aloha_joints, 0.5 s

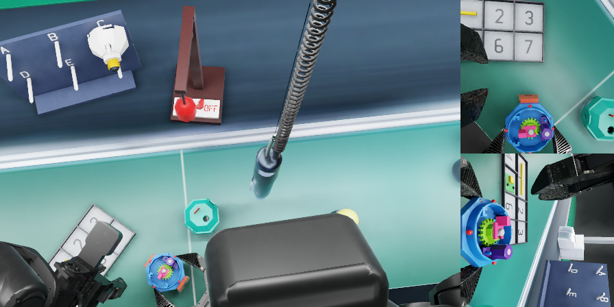R joints 2 -11 77 -62 -2 -27 -27, 166 187 47, 62 74 -26, 77 -64 0, 79. L joints 11 92 -41 -139 73 37 25, 163 292 103, 16 -14 -98, -64 -77 0, 35. Camera 69 50 1217, 29 -3 -96, -11 -99 0
[0.184, 1.613, -0.720, -2.418, 1.271, 0.648, 0.436, 0.37, 0.042, -0.183, 1.343, -1.084, -0.043, -0.477, -0.464, 0.84]

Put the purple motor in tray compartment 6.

[0.170, 1.505, -0.711, -2.552, 1.321, 0.695, 0.622, 0.33, 0.042, -0.183, 1.343, -1.084, -0.043, -0.477, -0.464, 0.70]
